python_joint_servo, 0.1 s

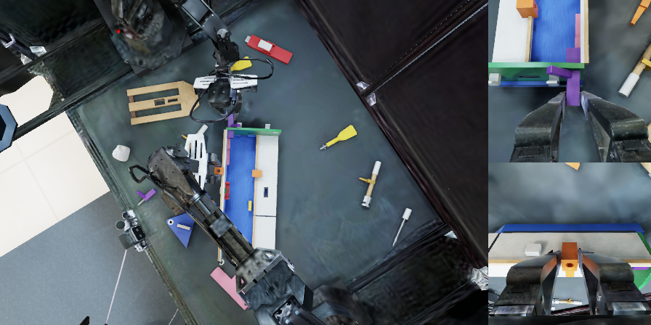R joints 10 45 -39 -16 99 -45, -38 27 87, 31 -22 -93, 56 83 0, 18. L joints 32 -4 51 -65 37 115, 68 133 81, -29 -60 -75, -85 51 -8, 13. Camera -4 -55 863, 5 8 -100, 85 -52 0
right.servo_j([0.183, 0.789, -0.684, -0.272, 1.721, -0.781])
right.gripper.move(0.018)
left.servo_j([0.551, -0.064, 0.882, -1.142, 0.639, 2.012])
left.gripper.move(0.013)

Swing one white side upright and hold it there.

right.servo_j([0.182, 0.790, -0.677, -0.271, 1.709, -0.778])
right.gripper.move(0.000)
left.servo_j([0.567, -0.028, 0.836, -1.099, 0.716, 1.947])
left.gripper.move(0.000)
